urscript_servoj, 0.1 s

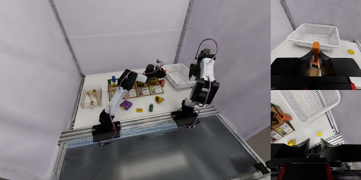R joints -33 56 67 -67 -3 -5, 180 -415 228, 50 -26 -82, -46 -89 0, 44. L joints -51 141 105 37 25 -2, 383 -270 156, 26 -97 1, -97 -26 2, 20. Camera -432 176 756, 72 -14 -68, -19 -98 0
servoj([-0.5845, 0.9819, 1.1764, -1.1662, -0.0585, -0.0822]) # right
rq_move(130) # right
servoj([-0.8857, 2.4636, 1.8282, 0.6516, 0.4313, -0.0296]) # left
rq_move(198) # left

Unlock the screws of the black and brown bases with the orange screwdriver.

rq_move(129) # right
servoj([-0.8871, 2.3931, 1.8329, 0.6289, 0.4311, -0.0273]) # left
rq_move(255) # left
